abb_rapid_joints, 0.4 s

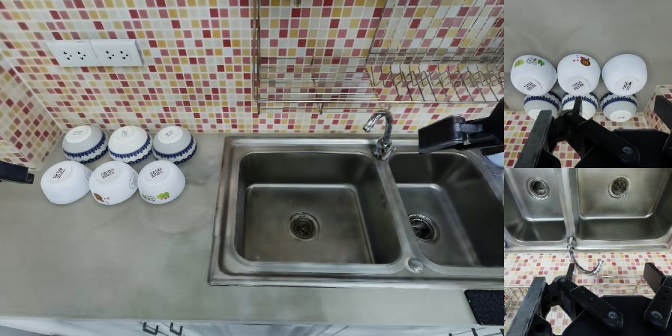R joints -3 -63 -8 -160 -4 127 -6, 351 -307 392, 49 -1 -87, 1 100 0, 88. L joints 39 -24 -3 -155 -33 149 61, 389 504 243, 44 1 -90, -3 100 0, 88. Camera 73 -24 695, 62 3 -79, 3 -100 -2
T_ROB_R: MoveAbsJ [-2.6,-63.3,-8.1,-160.0,-4.4,126.6,-5.9], vmax, fine, tool0;
T_ROB_R: g_MoveTo 87.6;
T_ROB_L: MoveAbsJ [39.4,-23.8,-2.7,-154.6,-33.4,148.9,61.3], vmax, fine, tool0;
T_ROB_L: g_MoveTo 88.0;

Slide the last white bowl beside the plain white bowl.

Stop;
